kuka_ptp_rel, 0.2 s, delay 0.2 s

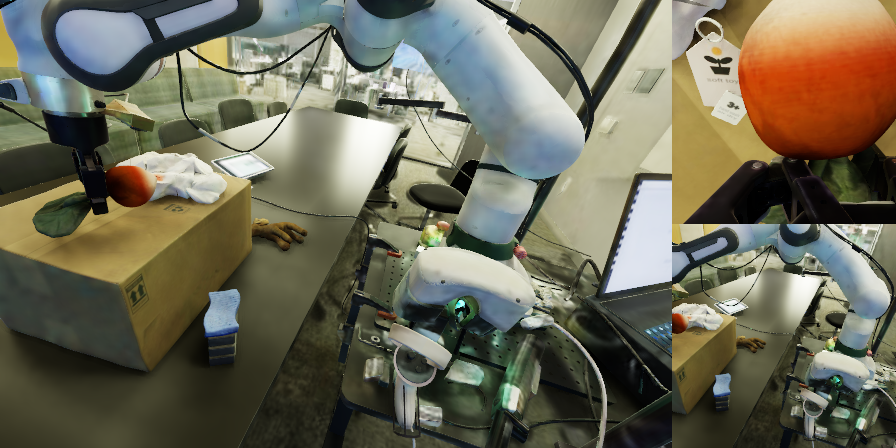R joints -8 54 39 -72 -31 118 -27, 713 235 318, 0 7 -100, -85 52 4, 43. Camera 202 564 623, 16 -84 -52, -95 -27 16

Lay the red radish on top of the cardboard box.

PTP_REL {A1 1.02, A2 1.96, A3 -0.23, A4 2.68, A5 -0.23, A6 -0.73, A7 -0.63}
GRIP(4.4)
